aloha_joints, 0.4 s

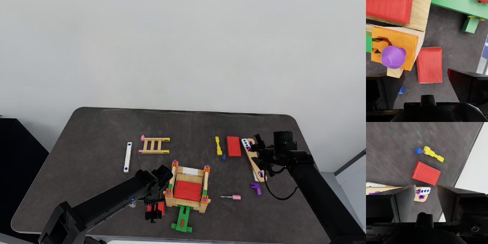R joints 3 83 72 -41 -15 69, 387 -241 191, 55 30 -78, 68 39 63, 32. L joints -37 86 56 -57 -1 -133, 207 148 57, 3 -2 -100, -100 -9 -3, 69. Camera -55 41 886, 66 1 -75, 4 -100 2
[-0.648, 1.504, 0.975, -0.987, -0.009, -2.317, 0.78, 0.046, 1.446, 1.248, -0.710, -0.264, 1.203, 0.37]

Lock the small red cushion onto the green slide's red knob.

[-0.639, 1.521, 0.935, -0.964, -0.013, -2.355, 0.79, 0.045, 1.445, 1.248, -0.707, -0.247, 1.197, 0.38]
